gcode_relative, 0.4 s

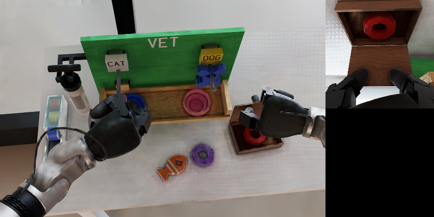R 361 -191 86, 64 6 -76, -8 100 1, 33, tips -12 62 129, -13 103 126, -47 42 59. L 350 110 184, 93 -1 -38, -2 -100 -3, 32, tips 7 64 125, 9 104 132, 45 42 55. Camera 51 56 776, 43 -4 -90, -10 -100 0

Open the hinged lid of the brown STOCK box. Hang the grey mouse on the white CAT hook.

T1 G91 G1 X0.0 Y0.0 Z0.0 A0.0 B0.0 C0.0 S39.6
T2 G91 G1 X10.0 Y0.2 Z0.9 A0.0 B0.0 C0.0 S13.0
